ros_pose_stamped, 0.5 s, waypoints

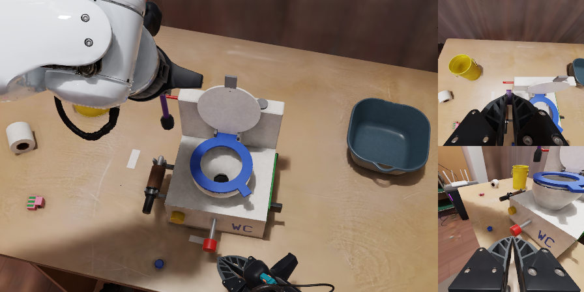R 304 -15 78, 48 72 -50, 83 -56 0, 0. L 473 125 284, 51 3 -86, 6 -100 0, 8. Camera 93 -59 809, 49 12 -86, 24 -97 0
right_pose: {position: {x: 0.3043, y: -0.0149, z: 0.0777}, orientation: {x: -0.765, y: -0.408, z: -0.441, w: 0.233}}
right_gripper: {position: 0.0000}
left_pose: {position: {x: 0.4727, y: 0.1247, z: 0.2843}, orientation: {x: -0.964, y: -0.030, z: -0.265, w: 0.007}}
left_gripper: {position: 0.0077}

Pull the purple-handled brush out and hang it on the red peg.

right_pose: {position: {x: 0.3042, y: -0.0149, z: 0.0776}, orientation: {x: -0.765, y: -0.408, z: -0.441, w: 0.233}}
left_pose: {position: {x: 0.5105, y: 0.1667, z: 0.2073}, orientation: {x: -0.965, y: -0.035, z: -0.262, w: 0.009}}
left_gripper: {position: 0.0000}
